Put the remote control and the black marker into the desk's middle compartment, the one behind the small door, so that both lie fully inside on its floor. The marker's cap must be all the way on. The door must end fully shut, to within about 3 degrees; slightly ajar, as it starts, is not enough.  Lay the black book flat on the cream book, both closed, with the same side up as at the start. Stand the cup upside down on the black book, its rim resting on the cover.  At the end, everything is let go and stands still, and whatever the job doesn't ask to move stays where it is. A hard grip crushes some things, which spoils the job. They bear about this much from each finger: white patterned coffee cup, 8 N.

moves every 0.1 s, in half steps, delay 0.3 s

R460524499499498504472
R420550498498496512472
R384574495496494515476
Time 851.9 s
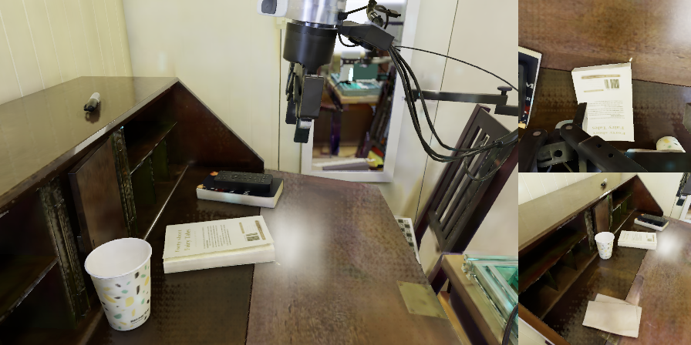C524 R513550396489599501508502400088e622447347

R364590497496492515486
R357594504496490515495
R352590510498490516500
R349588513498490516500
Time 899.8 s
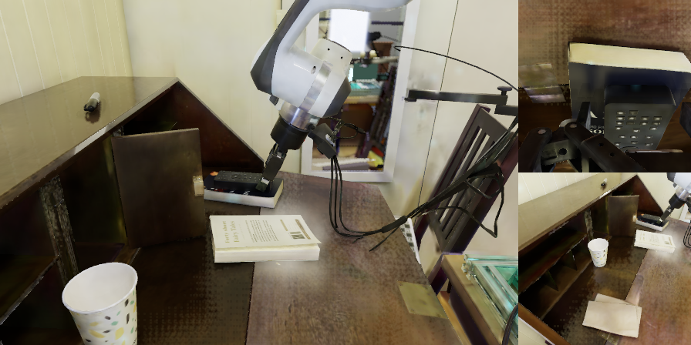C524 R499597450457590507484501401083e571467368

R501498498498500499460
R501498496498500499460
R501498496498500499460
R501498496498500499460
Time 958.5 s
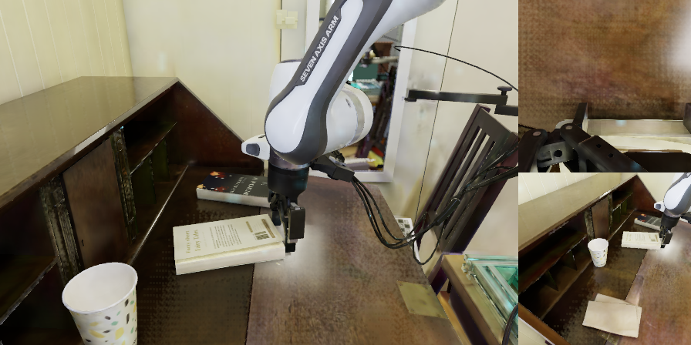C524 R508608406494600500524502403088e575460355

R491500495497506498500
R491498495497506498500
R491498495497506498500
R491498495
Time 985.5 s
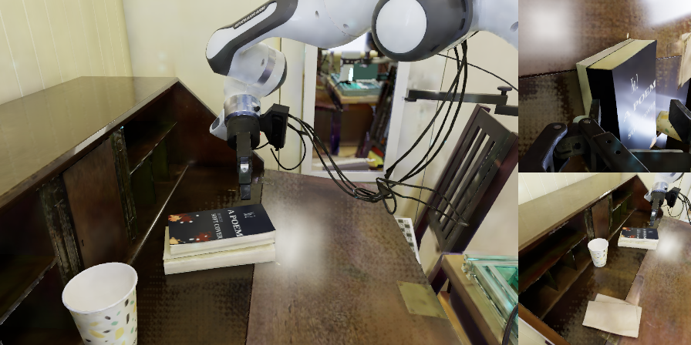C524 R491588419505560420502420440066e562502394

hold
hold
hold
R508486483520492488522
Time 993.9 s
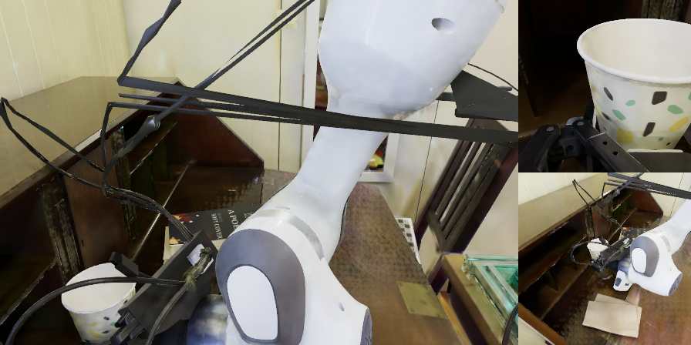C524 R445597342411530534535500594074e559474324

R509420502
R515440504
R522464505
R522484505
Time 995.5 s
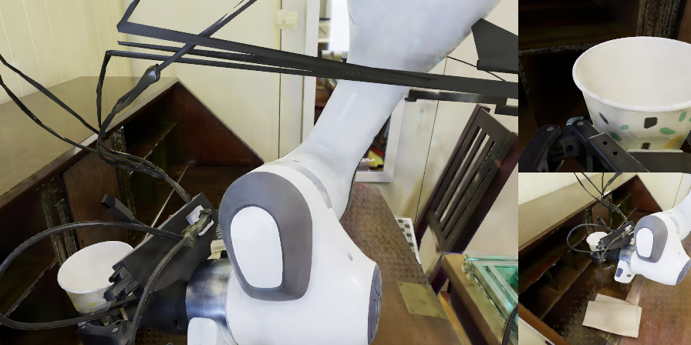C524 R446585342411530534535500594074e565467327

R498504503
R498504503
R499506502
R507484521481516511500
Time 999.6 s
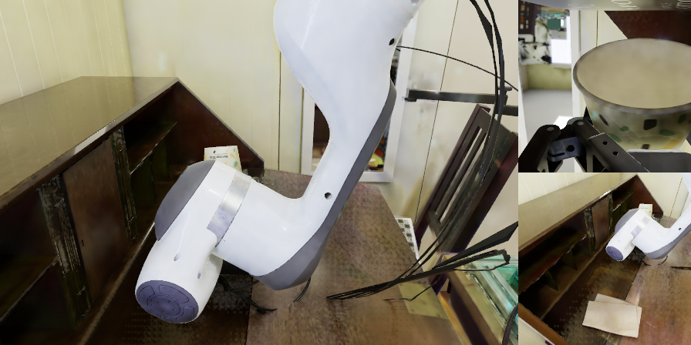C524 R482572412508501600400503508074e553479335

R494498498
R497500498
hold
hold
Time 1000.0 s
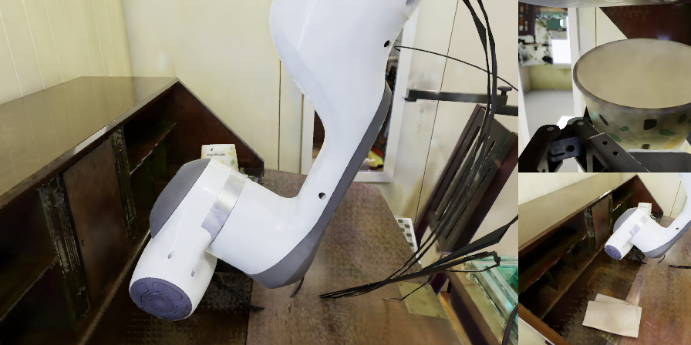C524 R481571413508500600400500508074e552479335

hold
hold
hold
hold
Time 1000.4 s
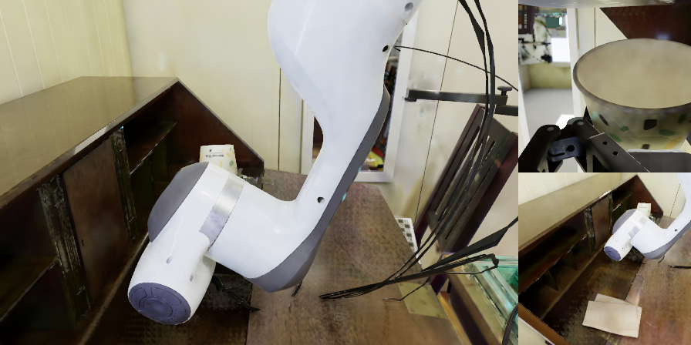C524 R481571413508500600400500508074e552480334

hold
R502510501
R502522504
R500530503
R500536503
R499530502
R496524499
R494520495
R493516492
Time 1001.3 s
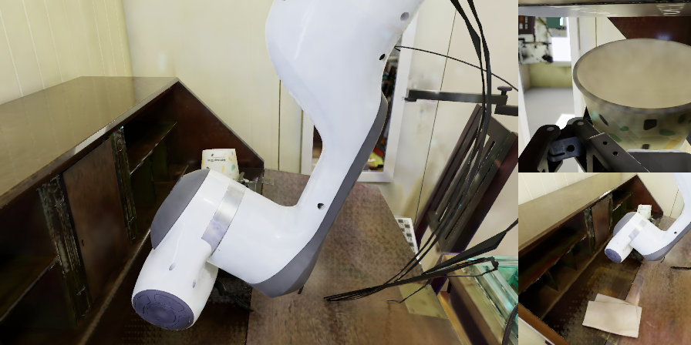C524 R481574413508499600400501508074e551482334

R493516489
R494516488
R494518488
R496518486
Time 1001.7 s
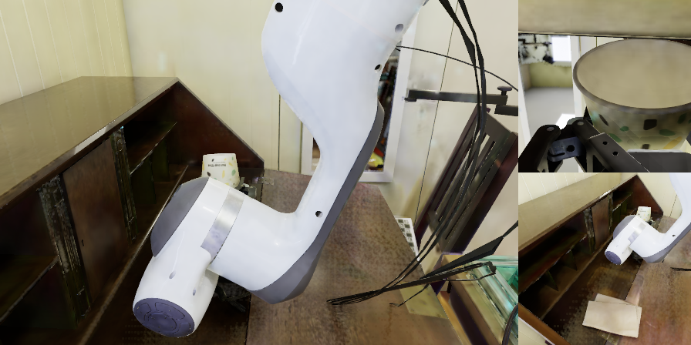C524 R481576412508499600400500508074e550483334

R496518486
R496514489
R496512492
R497510495
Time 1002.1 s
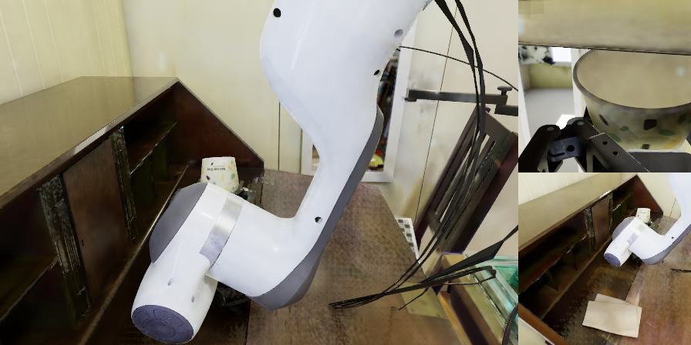C524 R481577411508499600400500508074e549484333

R498510496
R498508496
R498508496
R498508496
R498506499
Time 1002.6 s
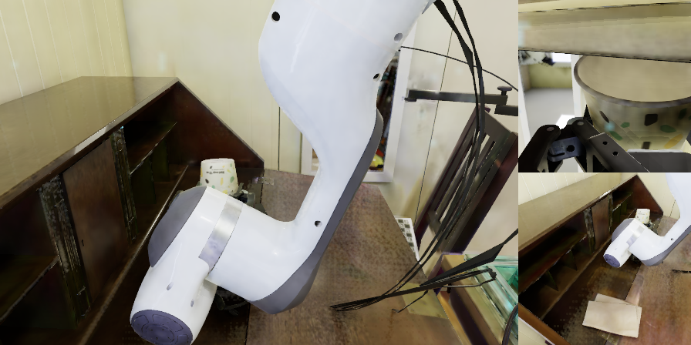C524 R481578410508500600400500508074e549484333

hold
hold
hold
hold
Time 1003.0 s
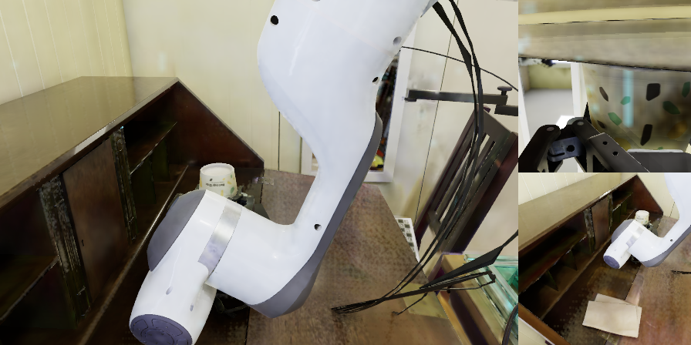C524 R480579409508500600400500508074e549485333

R502498501500500500514
R500498500500500500513
R500498500500500500510
hold
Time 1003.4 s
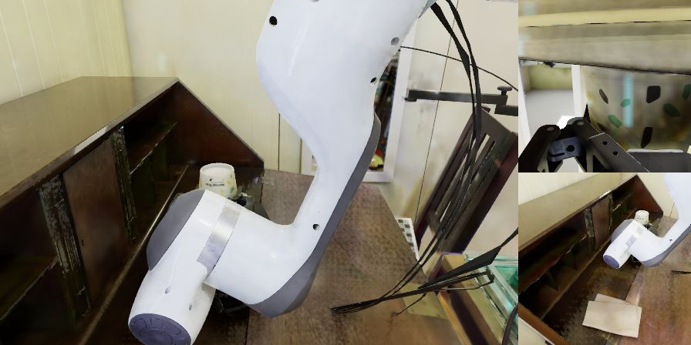C524 R481579410508500600400500508077e549485333

hold
hold
hold
hold
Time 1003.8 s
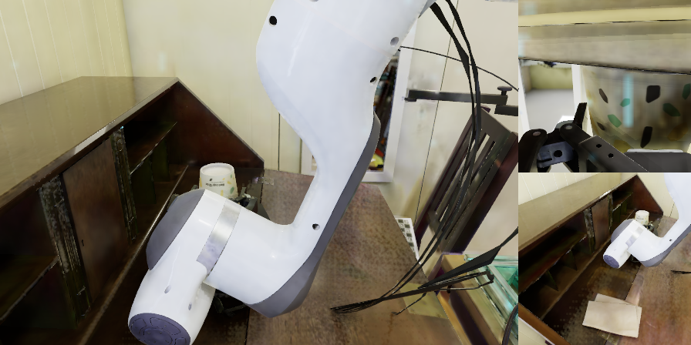C524 R480579410508500600400500508088e549485333

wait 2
R498476486
R498452470
R497416449
R496388431
R499368418
R504362414495498496500
R512402440497498495500
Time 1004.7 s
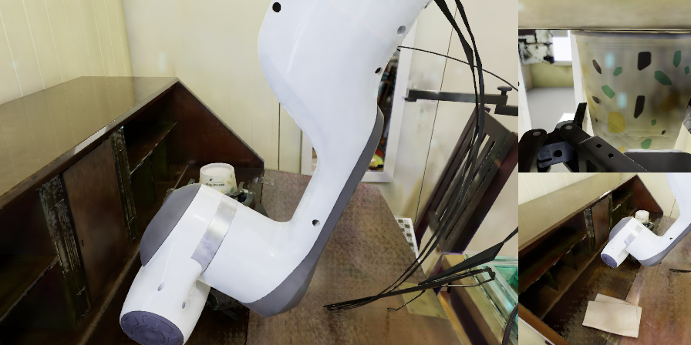C524 R479571406509498600400498509088e552481332

R519444466497498495500
R520480491497498495500
R520498501498498493500
R517502501499498494500
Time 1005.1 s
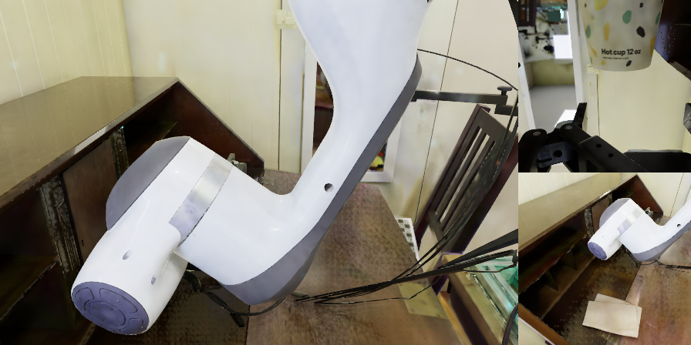C524 R477554395509499600400497509088e558474329

R513500500
R508498499
R504494498
R500494497
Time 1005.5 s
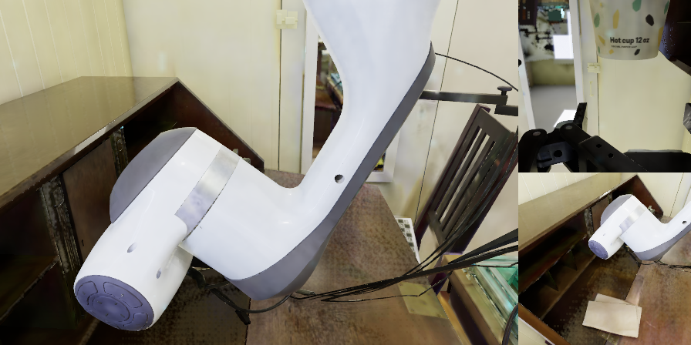C524 R479555395509499600400499509088e559472329

R498496499
R497498500
R496502502
R496504502
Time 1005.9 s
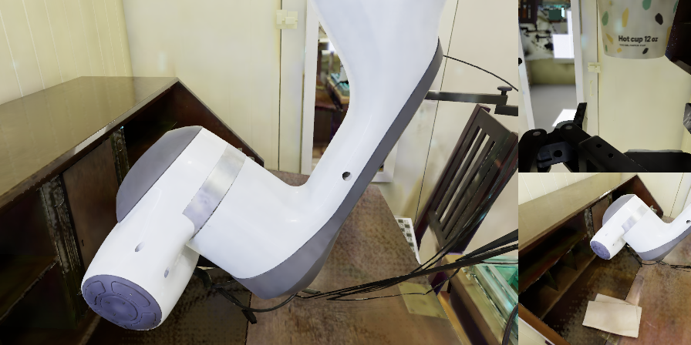C524 R480554395508499600400500508088e560471329

R496504502
R496504502
R497502500
hold
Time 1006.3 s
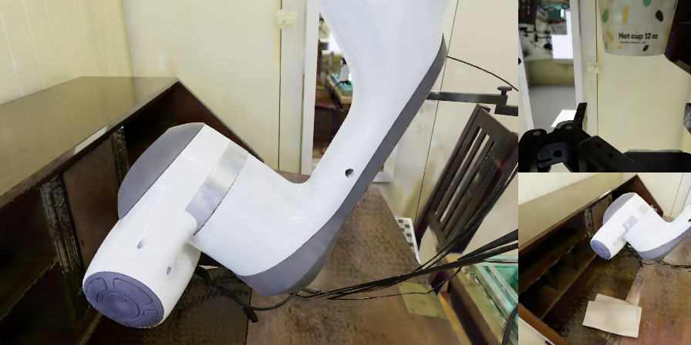C524 R480554395508500600400500508088e561471329

hold
hold
hold
hold
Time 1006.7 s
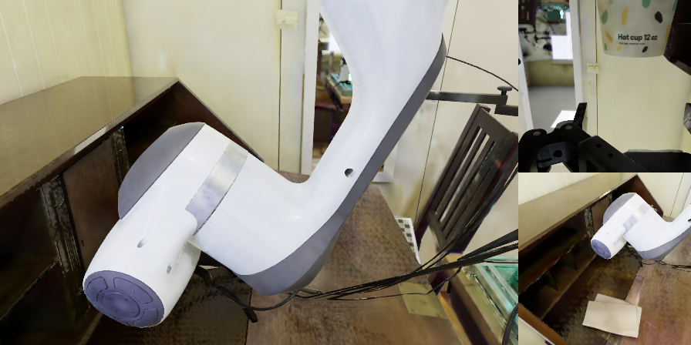C524 R480554395508500600400500508088e561471329

hold
hold
hold
hold
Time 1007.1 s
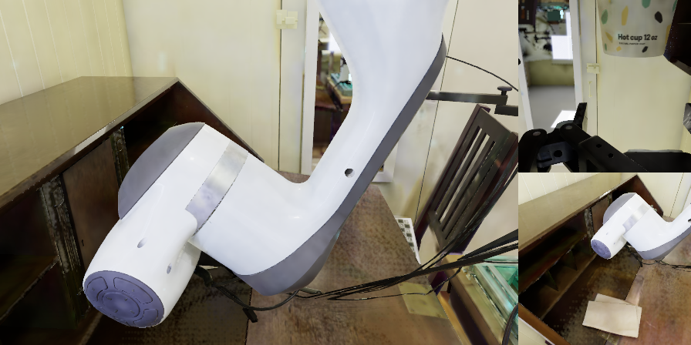C524 R480554395508500600400500508088e561471329

hold
hold
hold
hold
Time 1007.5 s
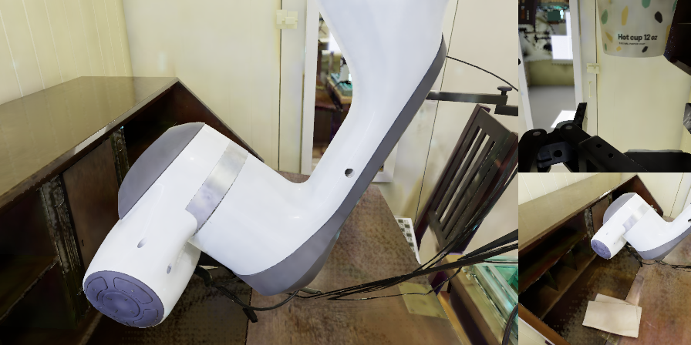C524 R480554395508500600400500508088e561471329

done
